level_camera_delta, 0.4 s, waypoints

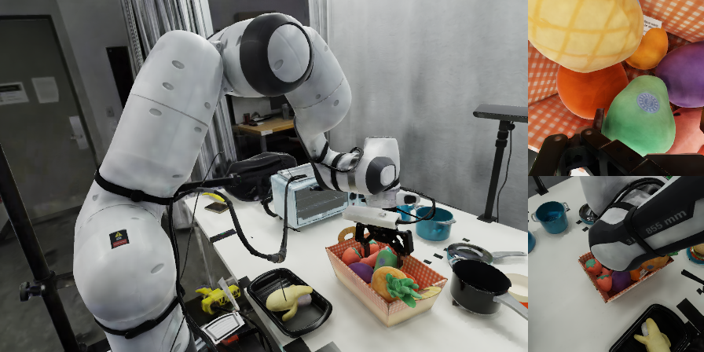R 262 527 666, -3 99 -13, -70 7 71, 88. Camera 614, -4 33 94, 99 13 0

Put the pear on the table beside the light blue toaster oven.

R505503496498501496500
